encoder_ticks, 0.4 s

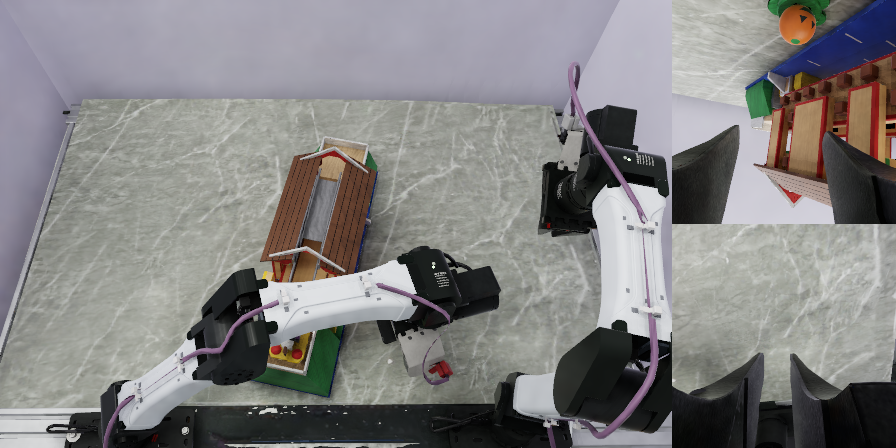R joints -14 77 78 -68 -2 -5, 271 -366 218, 42 -6 -91, -15 -99 0, 19. L joints -78 133 126 -81 -26 85, 217 -121 135, 45 5 -89, -30 95 -10, 61. Camera -189 9 974, 52 -4 -85, -2 -100 3
1891,2928,2938,1277,2023,1997,19,1165,3566,3478,1127,1747,3019,61

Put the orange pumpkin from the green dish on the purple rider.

1891,2928,2938,1277,2023,1997,20,1244,3693,3658,1023,1919,2963,62
